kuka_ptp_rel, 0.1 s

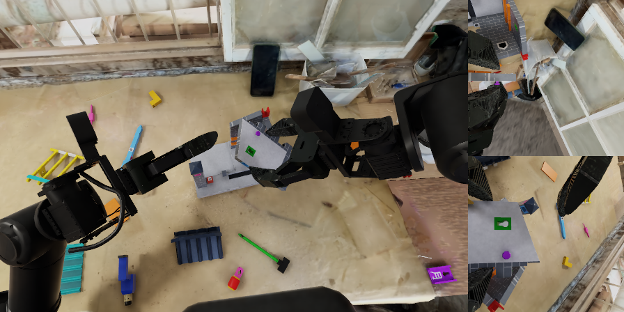R joints -68 -59 43 -131 -108 68 -17, 393 -46 214, 36 63 -68, 87 -48 2, 84. L joints -10 36 4 -138 140 40 52, 399 43 273, 55 -80 -25, -26 -45 85, 26. Camera 164 16 718, 40 -3 -91, -7 -100 0

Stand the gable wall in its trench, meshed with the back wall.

R: PTP_REL {A1 -2.27, A2 2.14, A3 1.73, A4 1.85, A5 -2.89, A6 0.37, A7 -3.54}
R: GRIP(68.8)
L: GRIP(24.9)
